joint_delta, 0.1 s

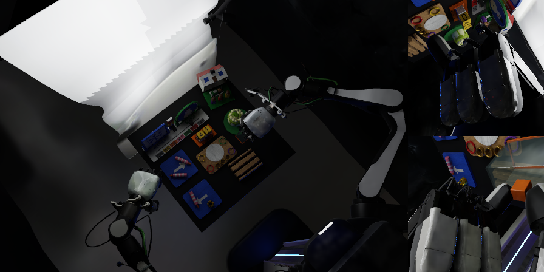R joints -16 -51 69 -100 62 -8, 388 -147 131, -25 12 -96, -2 -99 -12, 13, tips 41 91 66, 43 52 70, 23 74 5, 38 72 -9, 49 71 -26. L joints 6 -45 89 108 -59 -33, 438 269 169, -48 -39 -79, 62 -78 1, 42, tips 33 -106 75, 34 -37 78, 17 -76 7, 31 -76 -4, 42 -79 -24. Camera 215 248 1392, 21 -19 -96, -68 -74 0

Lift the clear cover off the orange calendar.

R450537479523501473487 L500500500500500500498t500500500i500500500
